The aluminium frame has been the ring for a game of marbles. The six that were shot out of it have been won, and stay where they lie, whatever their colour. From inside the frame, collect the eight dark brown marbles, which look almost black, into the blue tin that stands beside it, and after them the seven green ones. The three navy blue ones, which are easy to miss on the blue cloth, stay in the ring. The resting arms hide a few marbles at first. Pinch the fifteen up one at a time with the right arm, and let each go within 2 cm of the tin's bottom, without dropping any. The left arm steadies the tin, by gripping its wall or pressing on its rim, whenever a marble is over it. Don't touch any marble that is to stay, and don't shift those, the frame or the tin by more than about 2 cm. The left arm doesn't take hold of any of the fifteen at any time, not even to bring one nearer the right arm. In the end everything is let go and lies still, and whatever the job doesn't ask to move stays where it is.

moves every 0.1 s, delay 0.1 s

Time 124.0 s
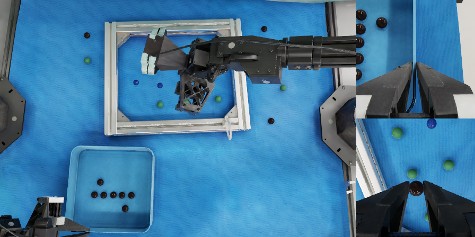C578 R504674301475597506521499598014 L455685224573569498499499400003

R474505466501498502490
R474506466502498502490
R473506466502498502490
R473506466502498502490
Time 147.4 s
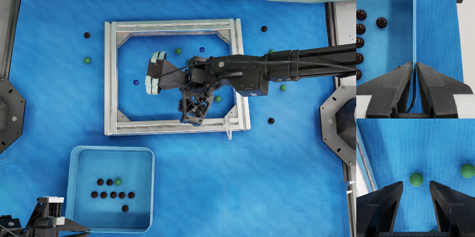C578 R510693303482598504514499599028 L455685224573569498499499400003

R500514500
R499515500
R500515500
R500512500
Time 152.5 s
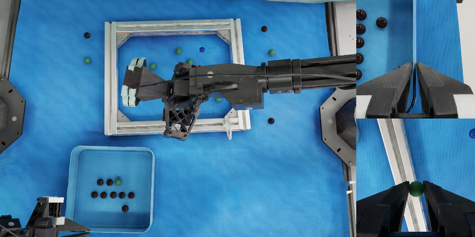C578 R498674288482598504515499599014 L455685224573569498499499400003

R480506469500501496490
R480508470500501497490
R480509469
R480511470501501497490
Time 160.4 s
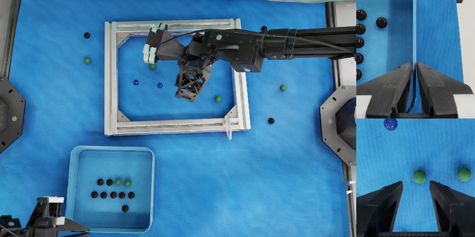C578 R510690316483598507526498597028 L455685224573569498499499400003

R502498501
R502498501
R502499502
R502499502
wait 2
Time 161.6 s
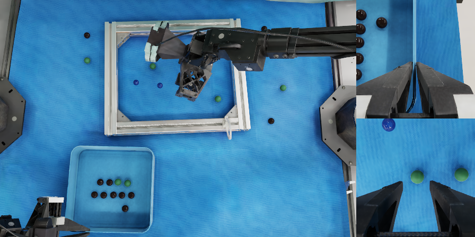C578 R510690317481598507526498597028 L455685224573569498499499400003

R501518501
R501519501499501497500
R501516500
R500515500
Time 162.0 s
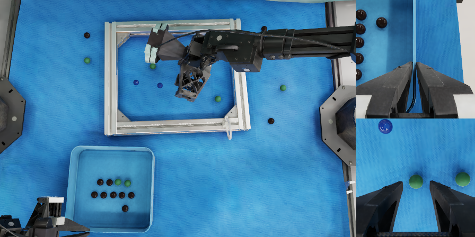C578 R510694318482598507526498597028 L455685224573569498499499400003

R499515500
R499515500
R499512500
R499509500
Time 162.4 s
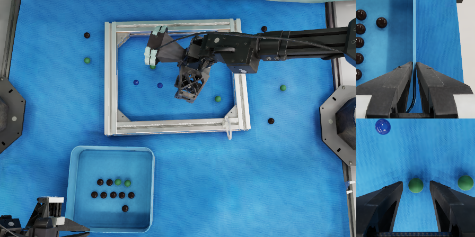C578 R510696318482598507526498597028 L455685224573569498499499400003

R500508500
R500507500
R500507500
R500505500
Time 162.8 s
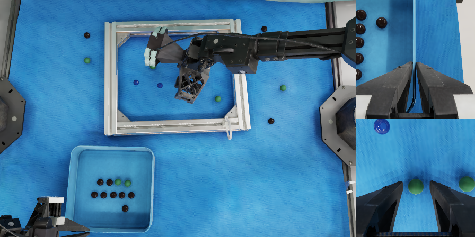C578 R510697318484598507526498597028 L455685224573569498499499400003

R499502501
hold
R498500501
R498499501
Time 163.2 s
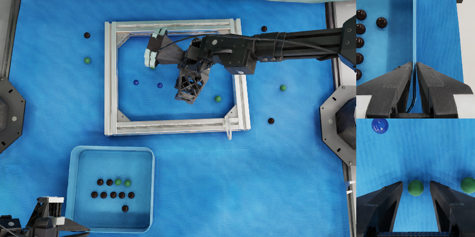C578 R510698318484599506526498597028 L455685224573569498499499400003

hold
hold
hold
R500500500500500500479
R500500500500500500479
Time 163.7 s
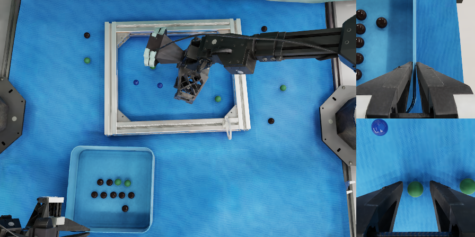C578 R510698318484598506526498596016 L455685224573569498499499400003

R500500499500500500489
R500499499500500500494
R500500499500500500494
R500500499500500500494
R500492499
R500485499
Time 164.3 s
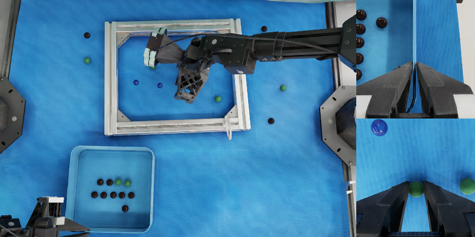C578 R510698318485599506527498596014 L455685224573569498499499400003

R498472497
R496461496
R491455490
R488453484
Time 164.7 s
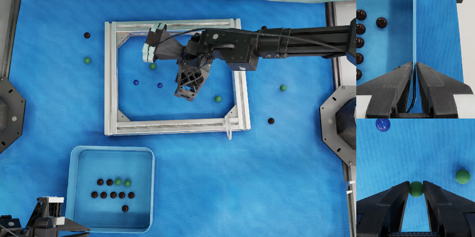C578 R510689318486599506528498596014 L455685224573569498499499400003

R490467485
R494480490501498502490
R497488496
R498490499
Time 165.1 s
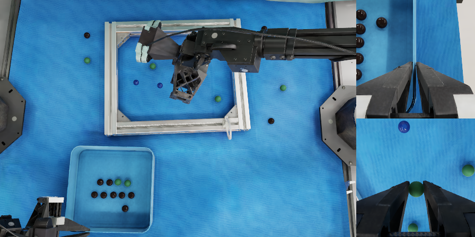C578 R508684314486599506527498596014 L455685224573569498499499400003

R498490499
R497490499
R498492499
R498496499
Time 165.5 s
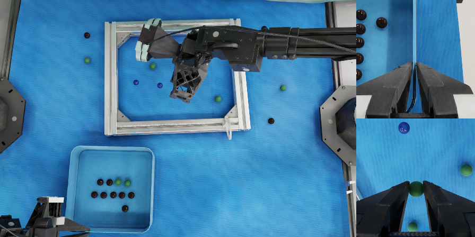C578 R507682314484599507527498596014 L455685224573569498499499400003

R499498499
R499499498
hold
hold
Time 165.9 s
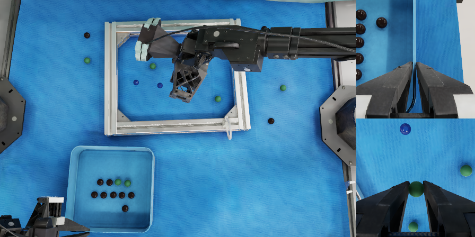C578 R507681314484598507527498596014 L455685224573569498499499400003

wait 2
R496497490
R491492479
R487491469500497500490
R485491464500495499490
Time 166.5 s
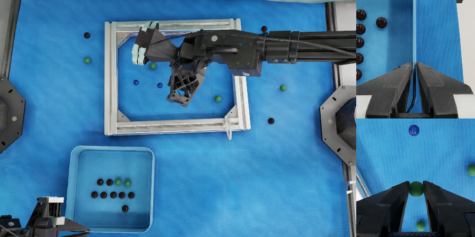C578 R504679308483598507526498596014 L455685224573569498499499400003

R485495464499495499490
R485499464499495498490
R485504464500494497490
R486506464500494497490
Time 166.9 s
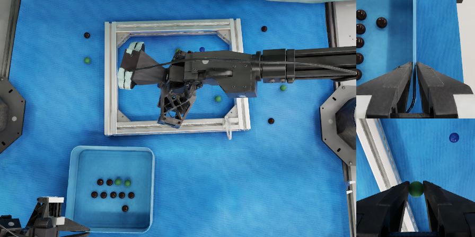C578 R497674294482598505519498598014 L455685224573569498499499400003

R485507463500494497490
R485508463500494497490
R485509464500494497490
R485510464500493497490
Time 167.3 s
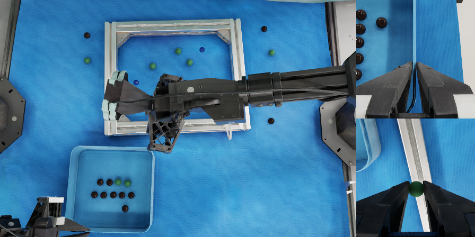C578 R492674283483598504512498599014 L455685224573569498499499400003

R485512464500494496490
R485513464500494497490
R485515464500495497490
R485516464500495498490
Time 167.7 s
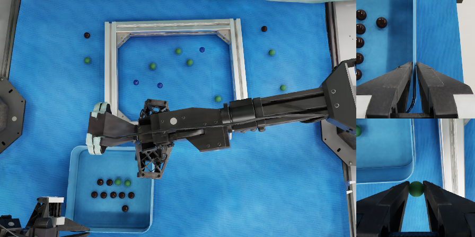C578 R486676270484599502505498600014 L455685224573569498499499400003

R486519466500496498490
R486522467500497498490
R488528472
R490531476
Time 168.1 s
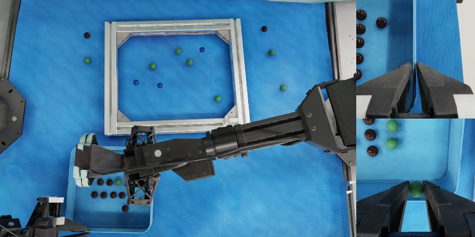C578 R481681258485599501501499600014 L455685224573569498499499400003

R494526484
R496524491
R497524496
R498523498
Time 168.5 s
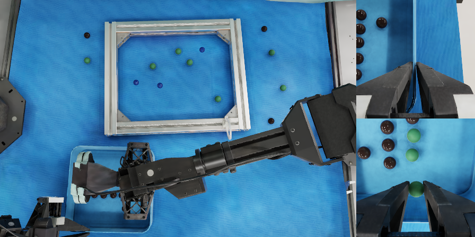C578 R479688254485599501501499600014 L455685224573569498499499400003

R499521498
R500518498
R500517499
R501517500
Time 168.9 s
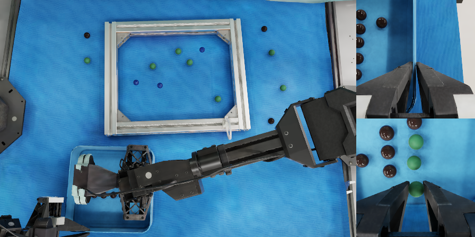C578 R478692253485599501501499600014 L455685224573569498499499400003

R501517501
R502517501
R503516501
R504514501
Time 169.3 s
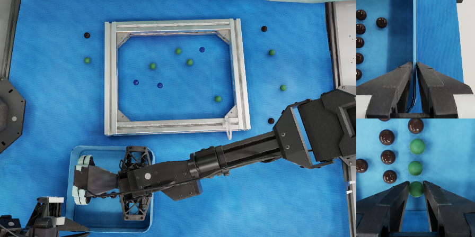C578 R477693253483599501501499600014 L455685224573569498499499400003

R505513500
R505513501501500497490
R505513501501500497490
R504509501
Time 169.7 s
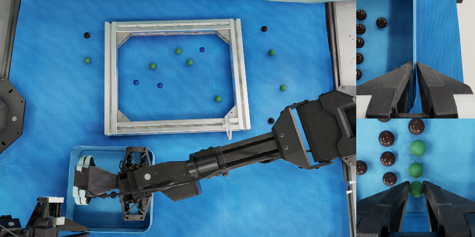C578 R478695253485599501501499600014 L455685224573569498499499400003

R503505501
R502503501
R501502501
hold
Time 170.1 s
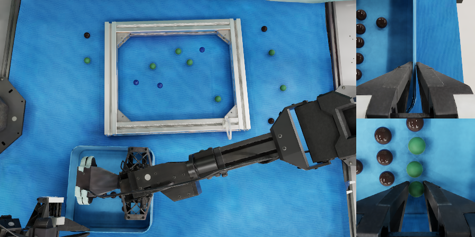C578 R479697253486599502501498600014 L455685224573569498499499400003

hold
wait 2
R499499499500500500514
R500499500500500500509
R499499500500500501505
